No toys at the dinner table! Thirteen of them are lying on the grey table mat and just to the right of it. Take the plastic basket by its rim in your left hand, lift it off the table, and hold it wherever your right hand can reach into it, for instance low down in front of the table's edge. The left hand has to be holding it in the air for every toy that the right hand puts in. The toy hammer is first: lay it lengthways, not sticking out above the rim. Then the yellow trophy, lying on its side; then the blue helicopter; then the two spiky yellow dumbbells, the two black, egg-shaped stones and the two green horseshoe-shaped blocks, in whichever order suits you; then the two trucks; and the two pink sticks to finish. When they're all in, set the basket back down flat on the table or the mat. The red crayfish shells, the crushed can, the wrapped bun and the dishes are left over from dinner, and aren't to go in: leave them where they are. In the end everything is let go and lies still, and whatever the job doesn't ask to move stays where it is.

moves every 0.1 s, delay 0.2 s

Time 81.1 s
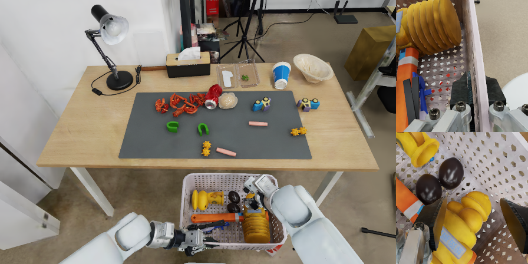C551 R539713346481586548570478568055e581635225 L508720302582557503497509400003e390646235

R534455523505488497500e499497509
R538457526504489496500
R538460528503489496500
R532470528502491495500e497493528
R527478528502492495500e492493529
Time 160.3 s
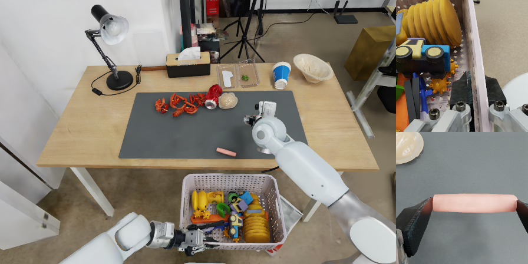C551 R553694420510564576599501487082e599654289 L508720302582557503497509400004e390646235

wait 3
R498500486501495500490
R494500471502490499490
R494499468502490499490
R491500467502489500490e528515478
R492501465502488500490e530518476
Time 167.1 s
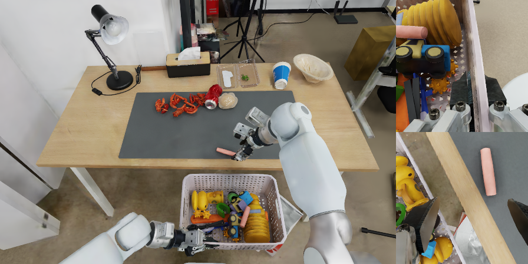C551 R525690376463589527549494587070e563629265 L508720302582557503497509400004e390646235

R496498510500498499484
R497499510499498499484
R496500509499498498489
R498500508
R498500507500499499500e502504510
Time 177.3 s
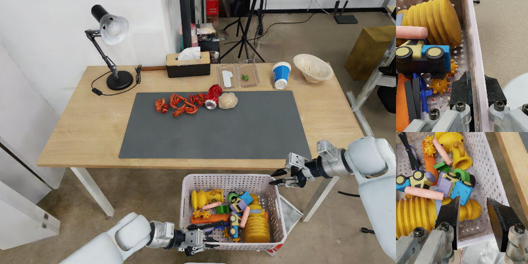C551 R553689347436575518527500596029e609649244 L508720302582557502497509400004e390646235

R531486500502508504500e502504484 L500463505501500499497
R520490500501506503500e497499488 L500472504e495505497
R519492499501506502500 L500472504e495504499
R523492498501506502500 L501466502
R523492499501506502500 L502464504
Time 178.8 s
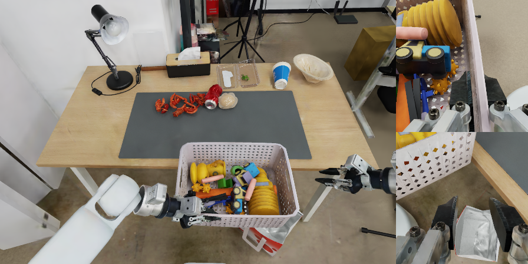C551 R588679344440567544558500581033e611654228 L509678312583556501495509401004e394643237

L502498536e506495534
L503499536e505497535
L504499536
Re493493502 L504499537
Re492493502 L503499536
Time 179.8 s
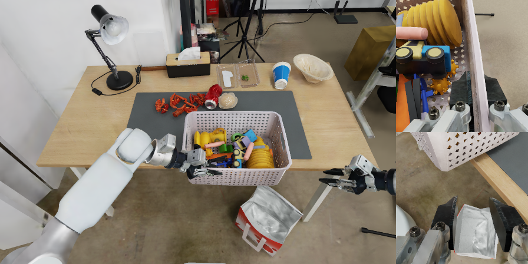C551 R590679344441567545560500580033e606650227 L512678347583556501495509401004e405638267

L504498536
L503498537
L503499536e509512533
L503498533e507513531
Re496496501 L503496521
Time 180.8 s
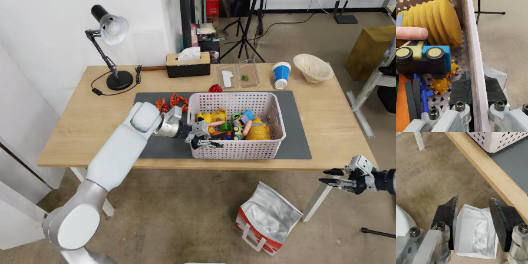C551 R590679344441567545560500580033e605649227 L514682377583556501495509401004e414645293

L501502503e495507507
L502501502
L502503503
L501504502
L501504502
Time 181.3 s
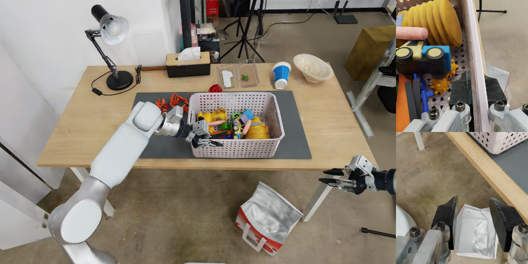C551 R590679344440567545560500580033e605649227 L514685380583556501495509401004e414648297

L501504502
L501502501
hold
Le497503502
Le497503502
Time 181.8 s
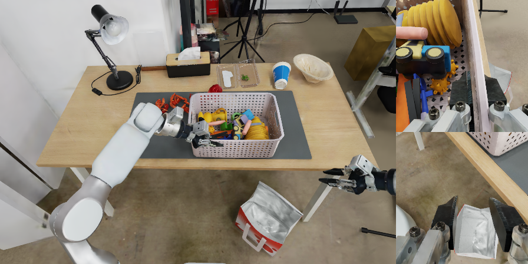C551 R590679344440567545560500580033e605649227 L515687382583556501495510401004e414648298

hold
hold
hold
L500502499
L500503499
L500502500500500500531
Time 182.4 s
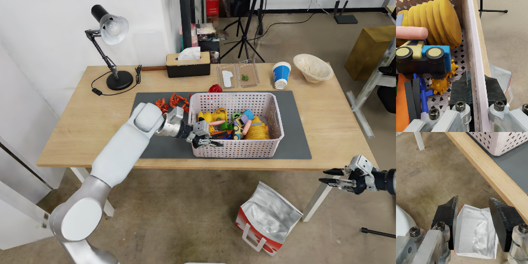C551 R590679344440567545560500580033e605649227 L515687382583556501495509401004e413649298

L500501500500500500531
L499503500499500501524
L499505500499500501507
L499505500
L499505500
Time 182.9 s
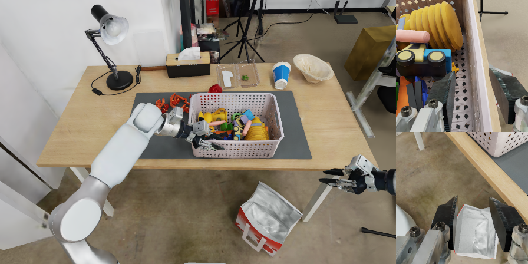C551 R590679344440567545560500580033e605649227 L515686381584555501495510401033e413649298

L499504500
L500503499
L494488500
L489474500500500499500
L481459504501500497500
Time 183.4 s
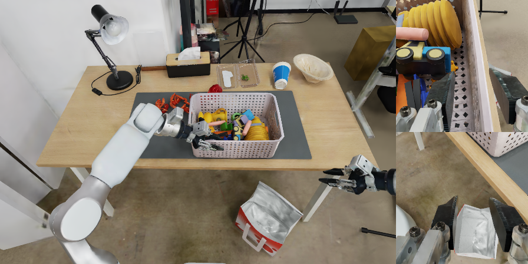C551 R590679344440567545560500580033e605649227 L515687381583556500495509401034e413649298

L476454504501500497500
L481464506501499497500e493504501
L488477504e492506502
L495491502
L498495501
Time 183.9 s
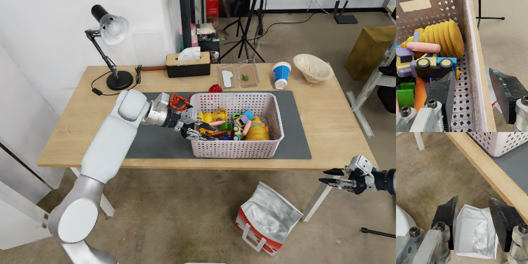C551 R590679344440567545560500580033e605649227 L506671381584554500494509401034e412649298

hold
hold
hold
hold
hold
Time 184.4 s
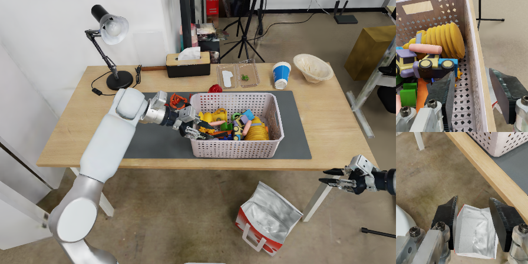C551 R590679344440567545560500580033e605649227 L506669382585553500495509401034e411650298

hold
hold
hold
hold
hold
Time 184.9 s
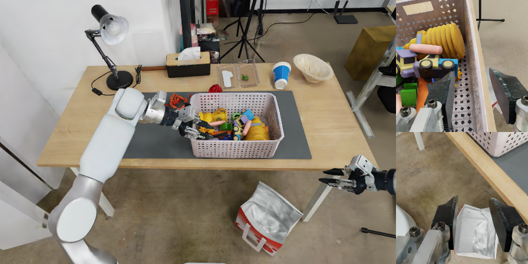C551 R590679344440567545560500580033e605649227 L505669382585553500495509401034e411650298

hold
hold
hold
hold
hold
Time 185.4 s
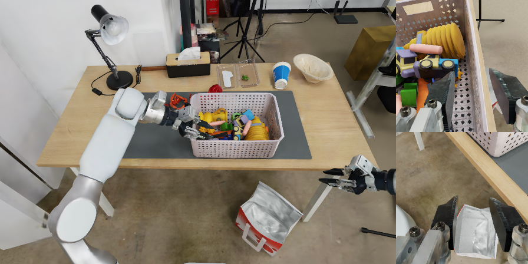C551 R590679344440567545560500580033e605649227 L505669382585553500495509401034e411650298

done
